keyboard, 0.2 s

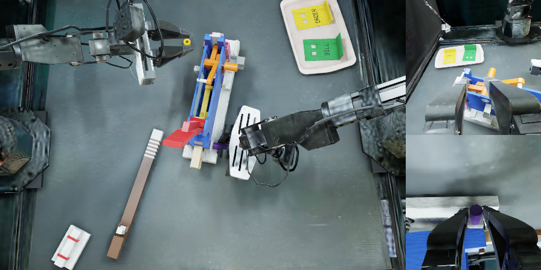R 37 832 180, -35 93 8, -20 0 -98, 15. L -34 664 354, 96 22 19, 18 7 -98, 15. Camera 874, -1 97 24, 100 1 0

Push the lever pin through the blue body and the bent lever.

R> d2 f4 s1 j3 x15
